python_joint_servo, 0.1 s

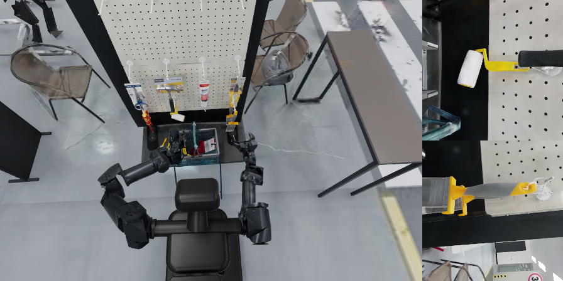R joints -8 -2 -10 -74 -6 -7 22, 606 -259 215, 98 22 -1, 21 -97 -11, 107. L joints -49 42 -73 -104 80 8 63, 578 131 284, 90 5 -43, 6 -100 0, 49. Camera -114 -36 1505, 46 -2 -89, -3 -100 1
right.servo_j([-0.140, -0.032, -0.169, -1.287, -0.111, -0.119, 0.393])
right.gripper.move(0.107)
left.servo_j([-0.862, 0.726, -1.278, -1.823, 1.404, 0.132, 1.099])
left.gripper.move(0.049)

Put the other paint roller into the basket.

left.servo_j([-0.870, 0.704, -1.284, -1.743, 1.245, 0.039, 1.023])
left.gripper.move(0.050)
